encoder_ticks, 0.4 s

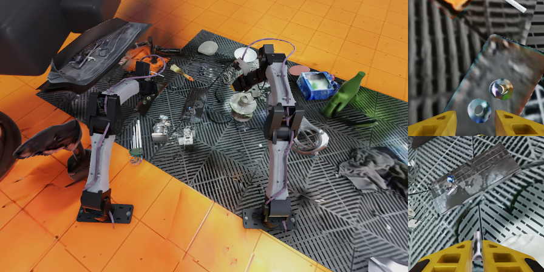R joints 2 142 147 -76 -43 -40, 526 -175 169, 21 68 -70, 80 -53 -27, 7. L joints -8 144 118 -26 -4 -20, 623 236 28, 62 -1 -78, 18 -97 16, 30. Camera -173 -49 848, 54 0 -84, 3 -100 2
2075,3668,3721,1185,1564,1588,7,1960,3683,3388,1756,2000,1822,30

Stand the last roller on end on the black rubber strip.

1977,3592,3714,1102,1543,1546,0,1948,3617,3370,1706,2002,1813,36
